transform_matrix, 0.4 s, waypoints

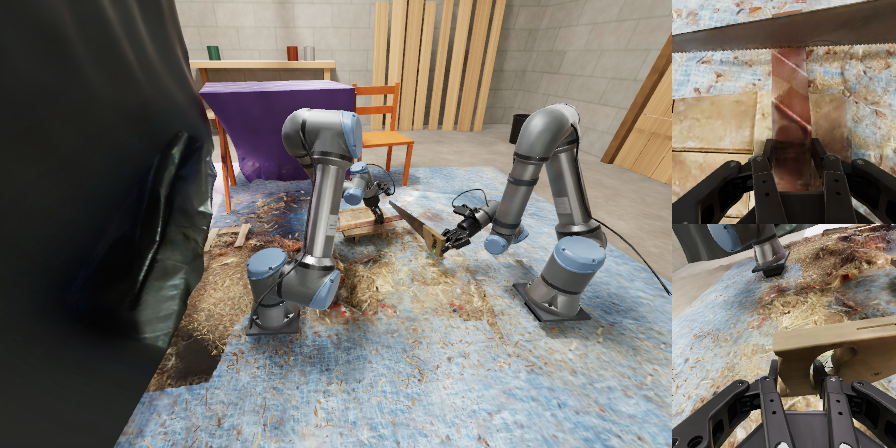R 229 -163 122, -31 82 -47, 94 19 -28, 39. L 508 28 90, 12 -40 -91, -97 -22 -3, 42. Camera -596 306 780, 84 -5 -54, -6 -100 0
right matrix: 0.142 0.941 -0.308 0.229 0.533 0.190 0.824 -0.163 0.834 -0.281 -0.475 0.122; gripper: 0.039
left matrix: 0.190 -0.975 0.117 0.508 -0.891 -0.221 -0.397 0.028 0.413 -0.029 -0.910 0.090; gripper: 0.042

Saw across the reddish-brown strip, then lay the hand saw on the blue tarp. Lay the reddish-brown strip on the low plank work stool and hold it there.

right matrix: 0.137 0.942 -0.306 0.258 0.531 0.191 0.826 -0.156 0.836 -0.276 -0.474 0.123; gripper: 0.000
left matrix: 0.190 -0.975 0.116 0.507 -0.890 -0.221 -0.398 0.028 0.414 -0.028 -0.910 0.090; gripper: 0.002
